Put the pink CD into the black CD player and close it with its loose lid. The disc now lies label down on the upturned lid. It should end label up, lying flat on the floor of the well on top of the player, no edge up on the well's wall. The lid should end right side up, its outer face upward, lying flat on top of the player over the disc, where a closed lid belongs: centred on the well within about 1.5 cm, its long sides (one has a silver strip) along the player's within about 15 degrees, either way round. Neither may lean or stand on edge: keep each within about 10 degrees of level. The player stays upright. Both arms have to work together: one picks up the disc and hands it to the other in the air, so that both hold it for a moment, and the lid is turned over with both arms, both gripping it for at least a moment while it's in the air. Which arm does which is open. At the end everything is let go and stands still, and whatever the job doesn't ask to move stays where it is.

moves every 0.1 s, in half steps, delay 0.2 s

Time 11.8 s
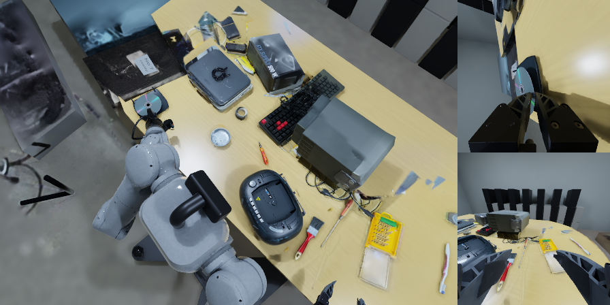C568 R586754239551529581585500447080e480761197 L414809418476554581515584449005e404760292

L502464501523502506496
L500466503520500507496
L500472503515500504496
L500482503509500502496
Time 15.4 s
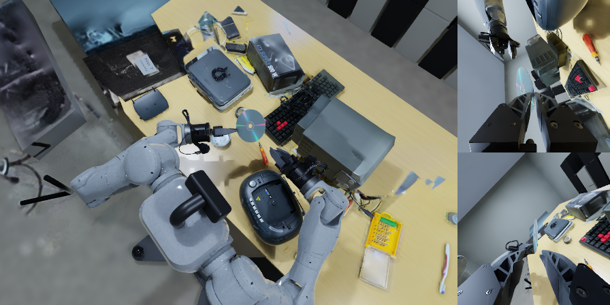C568 R535750352439510578558573536031e547766232 L508762375600494503504591542004e386751318

R491512514
R496504505e506494499
hold
hold
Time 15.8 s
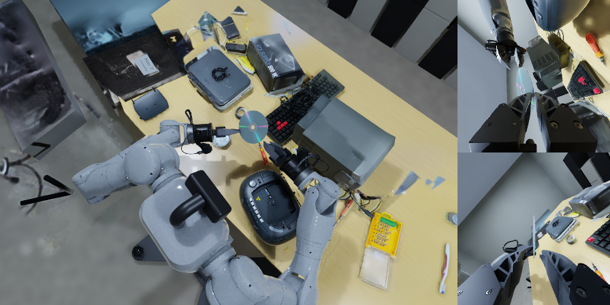C568 R531753358437509577556574538031e550764236 L510762374600493501506590543004e386752321

hold
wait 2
R496502515502498501500
R487502528
R483500533
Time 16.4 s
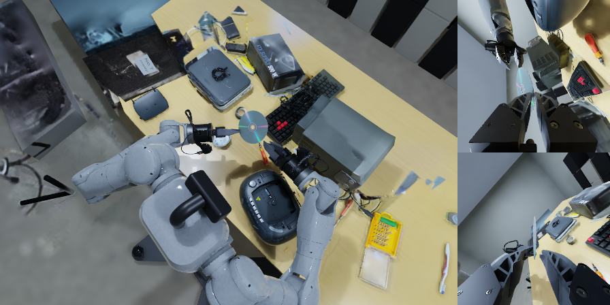C568 R531753359437509577556574538031e550763236 L510763374600493502505590543004e386752321

R483498530503496503500e522480521
R489498522503498503469e528474510
R494506511498498499469
R498502506498498499484
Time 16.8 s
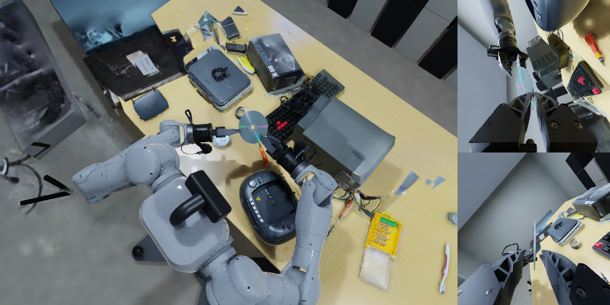C568 R528753365435506576554574540024e552762241 L510763374600493502505590543004e386752321

hold
hold
hold
hold
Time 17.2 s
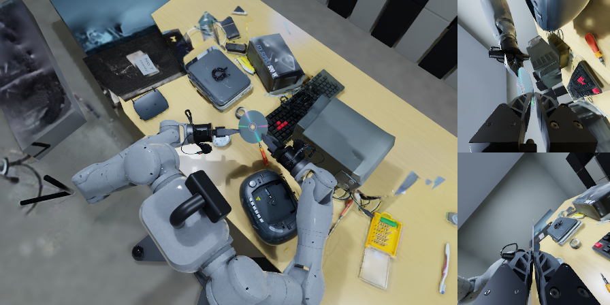C568 R528753366435507575554574540002e554761242 L510763374600493502505590543004e386752321

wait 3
L500500500500500500519
L500500500500500500519
L500500500500500500514
hold
hold
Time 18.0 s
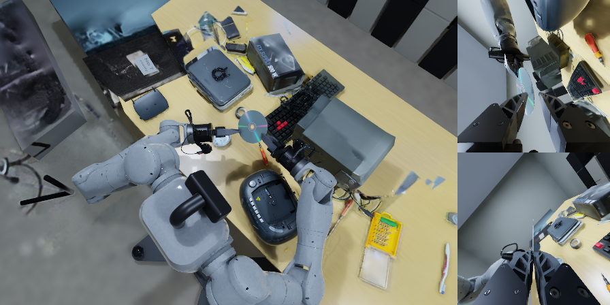C568 R528753366435508575554574540002e554761242 L510763374600493502505590543021e386752321

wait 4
L479502503496498505500
L459506505492494509500
R507496482506500489499 L428514518487488515500
R514490465515500479499e524470455 L403520526483486520500
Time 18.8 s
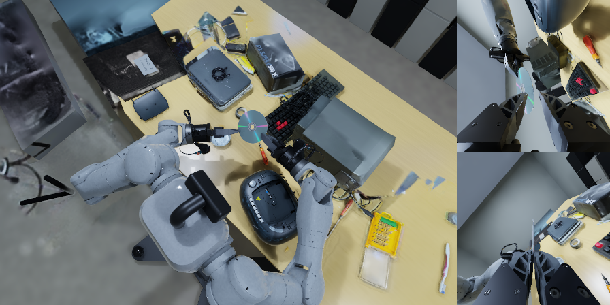C568 R528753366435507575554574540002e554760241 L507763374600495503503591541022e384749320

R524488437527500458499e529458425 L387528536482484522500
R531494416536500438499 L380532541482482522500
R531496406542496431499 L378536547483480520500
R529502402544494425499 L378536547483480520500
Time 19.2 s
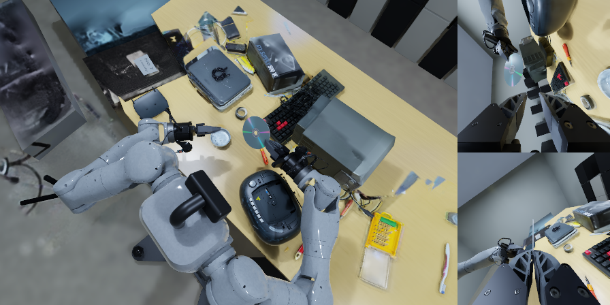C568 R531751357437510577569552550002e557755231 L488767380599509512488595528022e379737311

R526510402544494422499 L379538548483480520500
R524514405542492421499e474452400 L378538550483480520500
R521520409540490421499e467450408 L380538551483478517500e499480489
R520522410540488424499 L380538551483478517500e499488494
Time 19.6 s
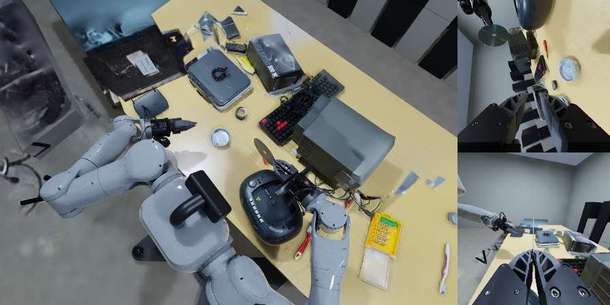C568 R538751337441518579578488561002e557743210 L464775389594524522473595513022e377727306

R519528412538486423499 L381538552484476516500
R519534414535486423499 L383540553485476518500
R515540416533482423499 L383542551485478518500
R511548415531480422499 L383542551484478516500
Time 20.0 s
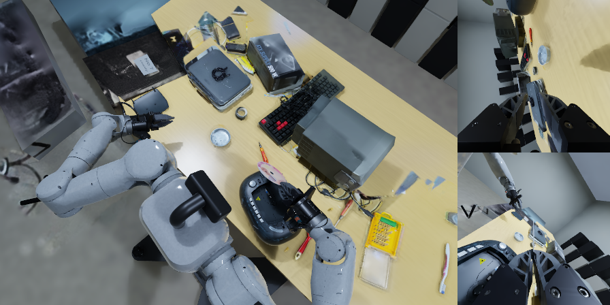C568 R542755320448526581546429553002e551728193 L440783399586538533461592496022e376724306

R506556427526480431499 L383544553486474514500
R500562428526476431499e496406502 L386546553487474515500e496508530
R496560445517482454499e499450504 L388550553487474515500e497514534
R492554460508488478499e502488501 L392548558487474513500
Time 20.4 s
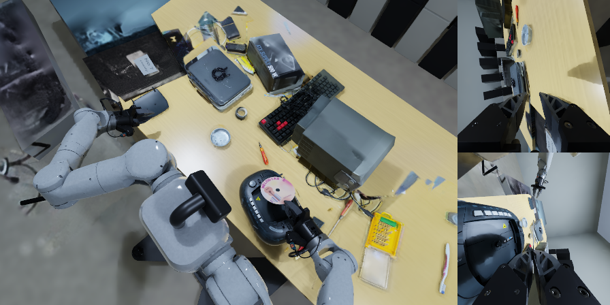C568 R546763307454533582499407537002e548708187 L417792409575552541453586478022e374721312

R497532482 L408550551488476511500
R501508498 L423554543490478512500
L454546530495486506500
L479536522
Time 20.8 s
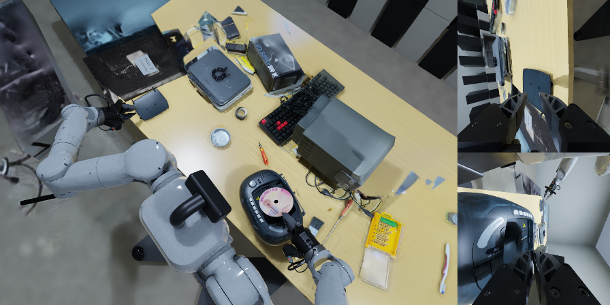C568 R546771301454536581483407532002e548704187 L396802419562562548451578462022e374724320

L494520511
L499506504
hold
hold
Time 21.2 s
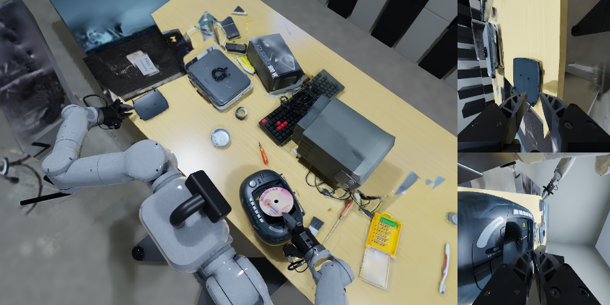C568 R546771301454536581483407532002e548704187 L392808423559564550451577459022e375727325

R498514506 L503514503
R495530509 L507526504497498500500
R495534509 L513530503
R496530507500498500499 L515528504
R497518503495498496519 L515520507
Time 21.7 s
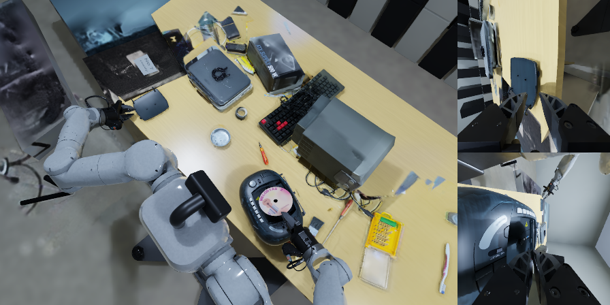C568 R545775302454536581482407531002e548709187 L393811423558564550451577458022e375729325

R499508502491500495519 L515510510
R498500499481500489513 L515508510
R501498498472500484500 L515508507e498492514
R507496488477498484500 L512506502499500502478e498490512
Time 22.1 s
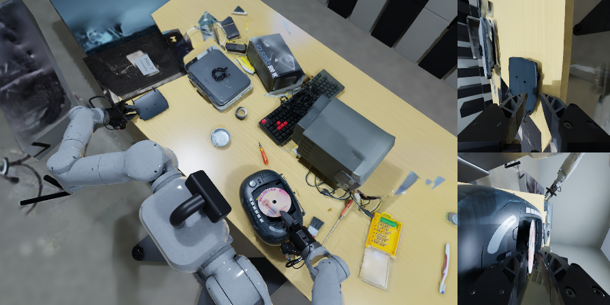C568 R545779303455542579480409537019e548712187 L396814426558564550452577458022e376731327

R500500500500500500500 L500500500500500500478
R500500500500500500500 L500500500500500500490
L493504499499498502492
R498496499 L496504499499498502492
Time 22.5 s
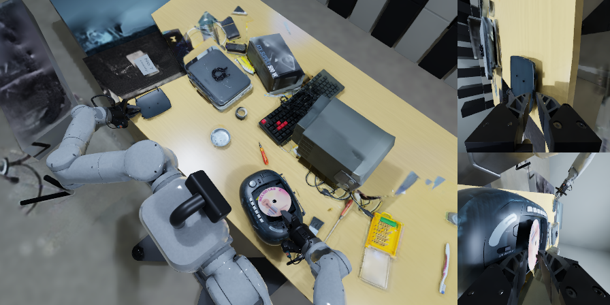C568 R546779302458552574474415546019e548708187 L397813427559563551453578459008e375730328

L497502497499500502492
L497502497
R502500494496500499500 L497500497502500501492
R505502488493500496500 L495496496503502500492
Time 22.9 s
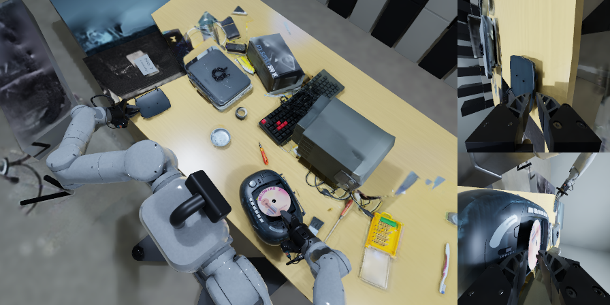C568 R546778302458553573473415546019e548708187 L397814427558563551453578458008e375730328

R506500487493500496500 L494482495508502491492
R505500488493500496500 L491470495513500485492
R514478470498500499500 L493456499519498480493
R526454454504500501500 L499444504523498475494
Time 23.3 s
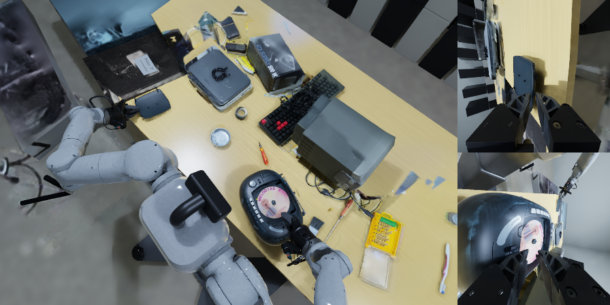C568 R547779300459557571472418550019e548704187 L397811426562559552455581462007e375730327

R531458450502500501500 L501444506522498474495e500500500
R525464461 L499450507519498477500e499494507
R512480479 L497478500509500489500
R506496492 L497496497
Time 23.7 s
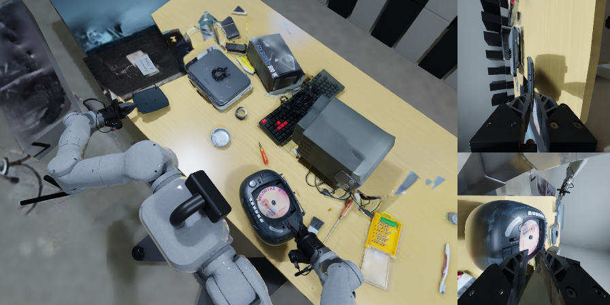C568 R551770293458555573473416548019e546691188 L397800427570538561471592475004e376732325

L500498500
Re503492505
Re503492505
hold
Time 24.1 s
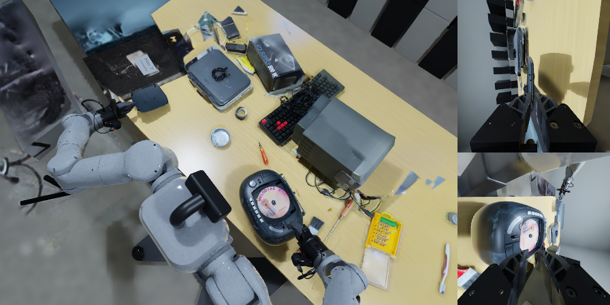C568 R552768291459555572473416548019e544687188 L396799426571535561473594477004e376732325

hold
hold
R500500500502500501511 L506490508
R500500500502500501511 L513480516
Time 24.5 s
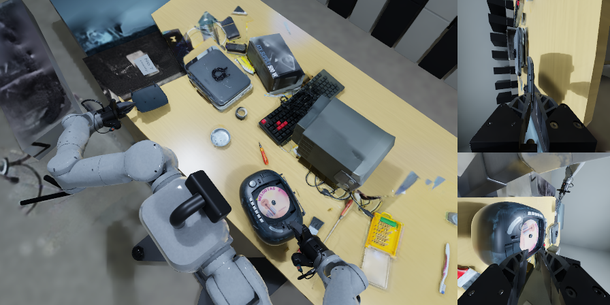C568 R552769291458555572473417548019e544686189 L396799426571535562474594477004e376731325

R500500500500500500506 L534454525505508504497
L548436530508514506497
L570416522517528511497
Re504486508 L586406509523540516497
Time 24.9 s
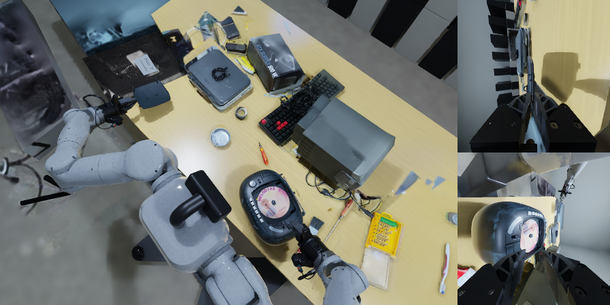C568 R552769291458555572473417548029e545686189 L401793430572535560472594479004e375729326

Re504484511 L594404493530548514497
L598408480533552514497
L598416467535550511497
L600418458539552509497e499494507
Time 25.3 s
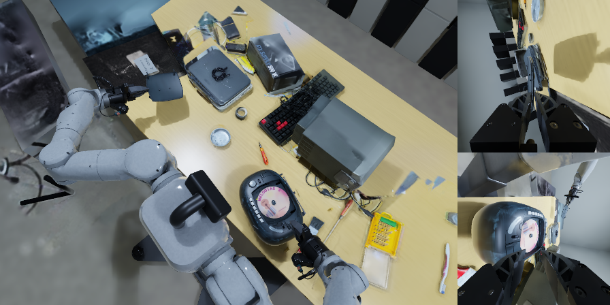C568 R552769291458555572473417548029e545685190 L418775430584534542460591506004e374722330

R493498518500504513500 L600426448539552506497e502508507
R488494537500508526500 L602424447541552500497
R483490558499514546500e539556512 L602430439544552497497
R481488573496516561500e549576520 L601438435542552496497
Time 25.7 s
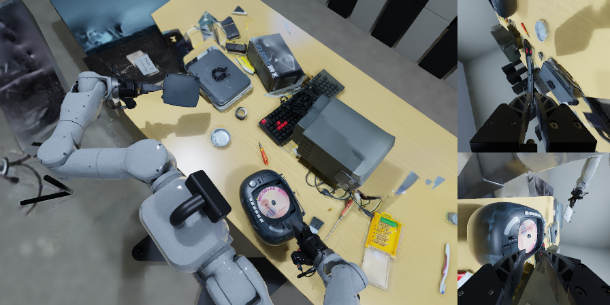C568 R551768293457553573480415549029e547687191 L438760420593531517464581546004e374720332

R479490576491514570500 L602446431542552490497e508530528
R479488579489514579500 L603450427543552486497e513542531
R474492585482508587500e592466652 L605452426542550480497
R468502583479500584500 L605460421541550479497
